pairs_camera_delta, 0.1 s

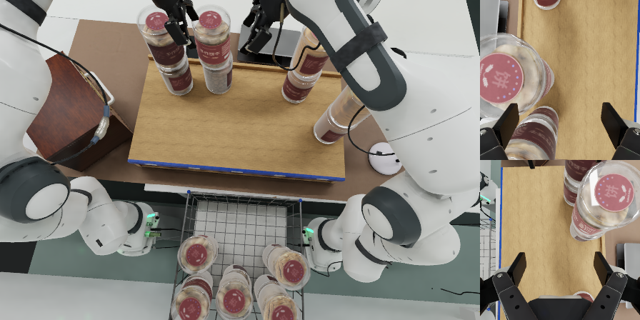R 12 -319 612, -52 19 83, 10 -95 28, 87. L -121 -337 622, 31 24 92, -3 97 -24, 87. Camera 970, 4 -27 -96

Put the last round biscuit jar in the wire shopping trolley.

R: position x=-10 y=-35 z=+22 rotation rx=+0.4 ry=+1.3 rz=-1.4 grip=+1 | L: position x=-12 y=-29 z=+8 rotation rx=-1.7 ry=+1.0 rz=+2.3 grip=+1
